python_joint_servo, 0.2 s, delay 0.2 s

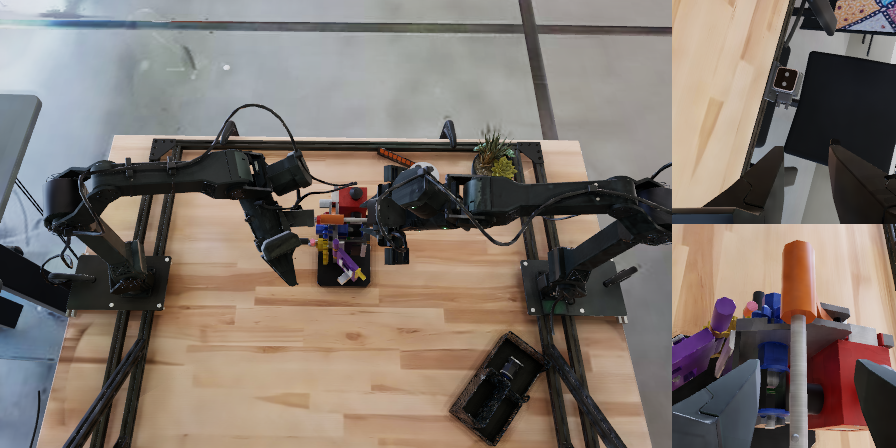R joints -5 86 69 -27 11 -19, 74 -37 222, 25 70 -67, 94 1 35, 39. L joints 17 92 72 -52 59 -23, -49 100 219, -78 -39 -49, -42 -26 87, 17. Camera -300 14 1030, 41 1 -91, 1 -100 0
right.servo_j([-0.092, 1.493, 1.211, -0.463, 0.184, -0.338])
right.gripper.move(0.039)
left.servo_j([0.292, 1.609, 1.261, -0.905, 1.026, -0.394])
left.gripper.move(0.017)

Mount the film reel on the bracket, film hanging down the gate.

right.servo_j([-0.094, 1.544, 1.399, -0.686, 0.216, -0.422])
right.gripper.move(0.040)
